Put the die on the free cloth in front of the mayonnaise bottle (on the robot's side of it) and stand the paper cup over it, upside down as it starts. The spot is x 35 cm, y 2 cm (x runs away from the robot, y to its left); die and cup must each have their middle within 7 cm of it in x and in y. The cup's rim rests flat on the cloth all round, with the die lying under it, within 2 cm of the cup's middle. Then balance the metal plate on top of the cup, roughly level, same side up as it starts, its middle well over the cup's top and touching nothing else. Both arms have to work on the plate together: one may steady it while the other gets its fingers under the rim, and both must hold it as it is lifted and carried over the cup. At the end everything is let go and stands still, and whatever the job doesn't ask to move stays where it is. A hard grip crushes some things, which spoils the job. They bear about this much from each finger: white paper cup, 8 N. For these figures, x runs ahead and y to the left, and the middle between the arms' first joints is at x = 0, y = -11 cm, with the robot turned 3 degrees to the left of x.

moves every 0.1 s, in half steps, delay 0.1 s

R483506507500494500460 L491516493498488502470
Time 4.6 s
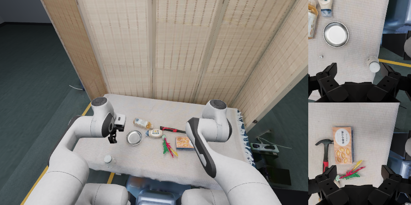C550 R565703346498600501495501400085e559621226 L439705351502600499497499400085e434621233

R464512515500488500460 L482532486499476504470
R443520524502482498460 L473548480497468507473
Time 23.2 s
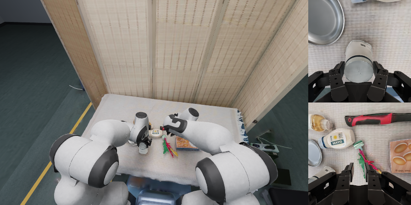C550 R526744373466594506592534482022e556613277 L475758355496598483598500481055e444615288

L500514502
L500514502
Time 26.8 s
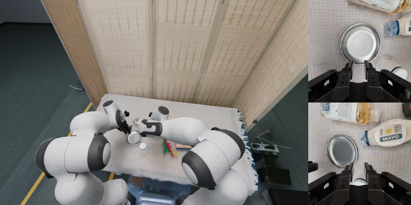C550 R479745377466594506592534482022e546619292 L443751380524597491595474483022e434616294

R447534510 L473550526504500485500
R473528508 L488530514503500492500
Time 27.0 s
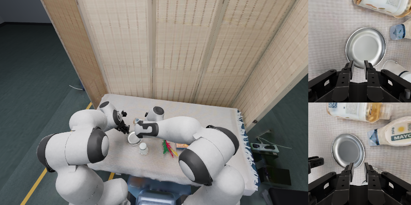C550 R473748377466594506592534482022e543621295 L440756383529595492594470483022e431618299

R487530506 L493522509501500494500
R494532503 L499516506501500494500
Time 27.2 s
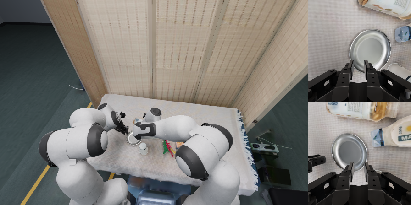C550 R472750378466594506592534482022e542622298 L439758384531595492593469483022e429619302

R492542503 L495526507501498494500
R492534503 L495522507
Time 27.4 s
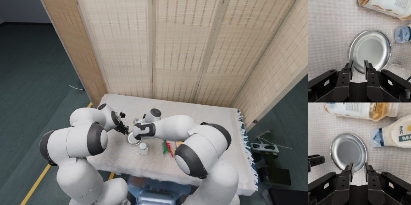C550 R472753378467594506592534482022e541623299 L439761384532594492593467483022e428620304

R494520503 L501506504
R498516500 L504496501
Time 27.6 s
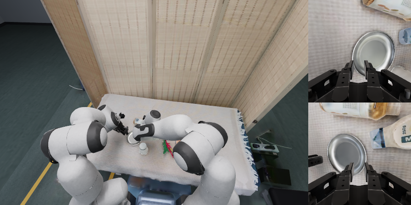C550 R471756378467594506592534482022e540625302 L438763384533594493593466483022e427621306

R498520502 L502496502
R500520502 L502496500
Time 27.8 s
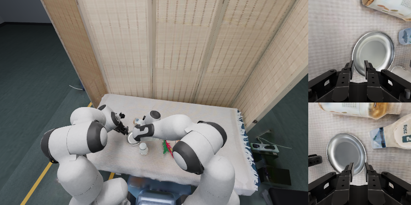C550 R471758378467594506592534482022e540625303 L438763385533594493593466483022e427621306

R498516502 L502496500
R498516502 L502496500
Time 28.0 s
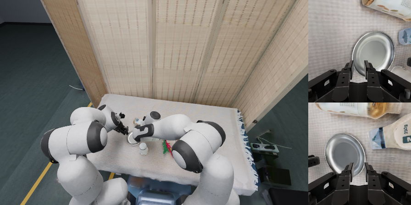C550 R471759378467594506592534482022e540626304 L438763385533594493593466483022e427621306

R498516502
R498512502
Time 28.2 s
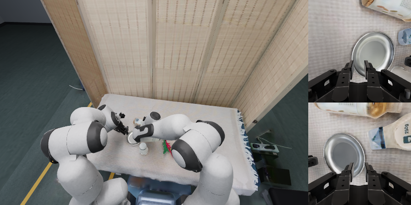C550 R471761378467594506592534482022e539627305 L438762385533594493593466483022e428621306

R500506502
hold
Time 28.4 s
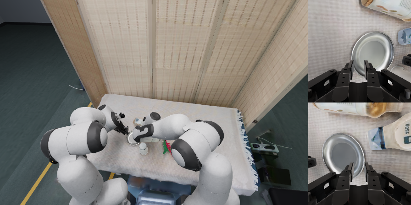C550 R471762378467594506592534482022e539627305 L438762385533594493593466483022e428621305

hold
hold
hold
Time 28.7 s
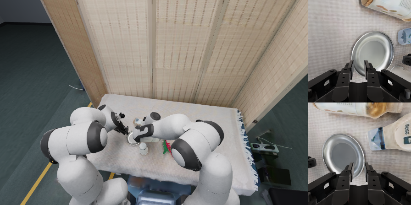C550 R471762378467594506592534482022e539627305 L438762385533594493593466483022e428621305

hold
hold
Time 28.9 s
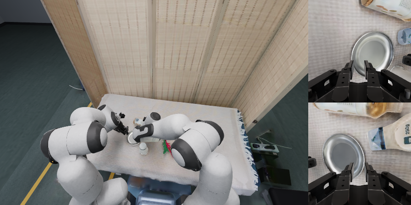C550 R471762378466594506592534482022e539627305 L438762385533594493593466483022e428621305

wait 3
R494520503 L498520502
R491540507 L497542505
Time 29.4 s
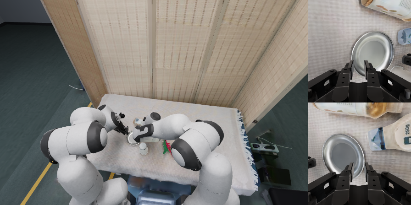C550 R471762378466594506592534482022e539628307 L438763384533594493593466483022e427622306

R493550507 L497552505
R499542504 L497544507
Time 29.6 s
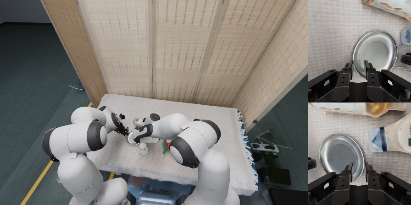C550 R470769379467594506592534482022e537631310 L438769384533594493593466483022e426623309

R500524500 L499526506
R498518500 L499522504
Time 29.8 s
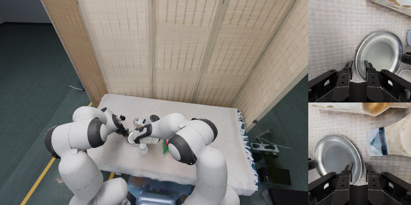C550 R470771379467594506592534482022e537633312 L438771385533594493593466483022e425625312

R498510502500500500478 L500516502502500500478
R500504502500500500478 L501508504502500500478
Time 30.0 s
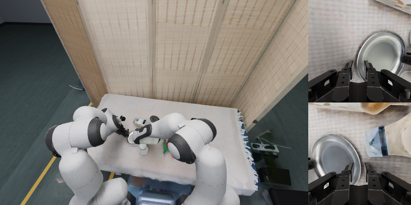C550 R470773379467594506592534482018e537634313 L438773385533594493592466483019e425626313

R502498500500500500482 L501502504500500500481
R502500498500500500490 L500502502500500500490
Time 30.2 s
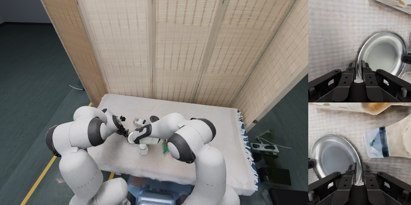C550 R470773379466594506592534482010e536634313 L438773385534594494592466483009e425626313

R502500498500500500490 L500502500500500500491
R502500500500500500490 L500502500500500500491
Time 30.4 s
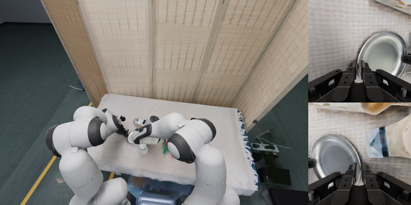C550 R470773379466594506592534482009e537634313 L438773385534594494592466483009e425626313

L500502500500500500491
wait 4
R502482500 L500484500
R502464500 L498466500
R500442500 L498444500
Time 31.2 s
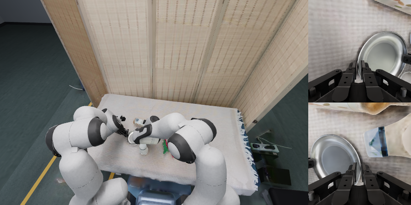C550 R470770379466594506592534482009e537632311 L438771385534594493592465483009e425625311

R498436498 L496436499
R498446498 L497444496
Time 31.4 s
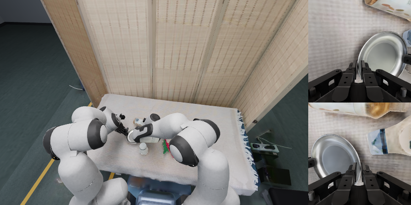C550 R470763379466594506592535482009e539629308 L438764385534594494592465483009e427622307

R498456498 L498452498
R498478498 L498474498
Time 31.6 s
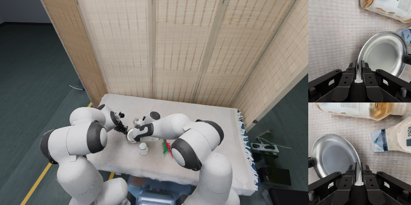C550 R470760379466594506592535482009e539627305 L438760385534594494592465483009e428621305

R500494498 L498490498
hold
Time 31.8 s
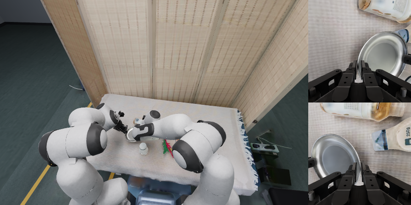C550 R470758379466594506592534482009e540626304 L438758385534594494592465483009e428620303

hold
L496498501
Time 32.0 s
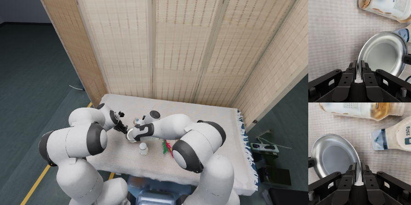C550 R470758379466594506592534482009e540626304 L438759385534594493592465483009e428620303

hold
hold
hold
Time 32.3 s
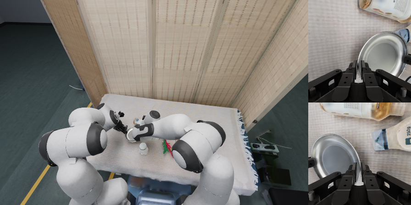C550 R470758379466594506592534482009e540626304 L438758385534594494592466483009e428620303

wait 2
R500478500 L500476500
R500454500 L500454500
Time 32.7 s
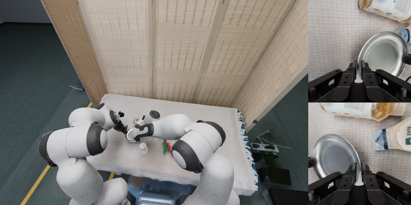C550 R470757379466594507592534482009e540625303 L438758385533594494593466483009e429619301

R509436491 L507436491
R516436482 L514436482
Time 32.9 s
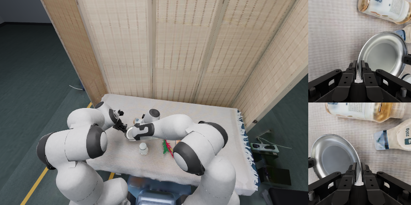C550 R470752379466594507592534482009e541624300 L438752385533594494593466483009e430618299

R529464465 L527464466
R538484454 L538484454
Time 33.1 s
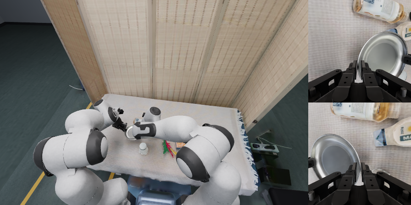C550 R472745376466594506592534482009e543620294 L440745382533594494593466483009e433615292

R545500447 L545502445
R543500451 L543502449
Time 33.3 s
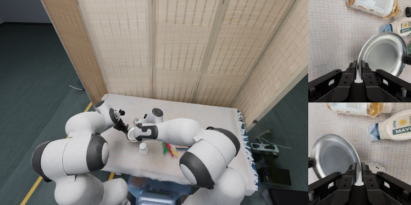C550 R477745371467594506592534482009e545618289 L445746377533594493593466483009e435614287

R540498452 L540500452
R541500452 L541500452
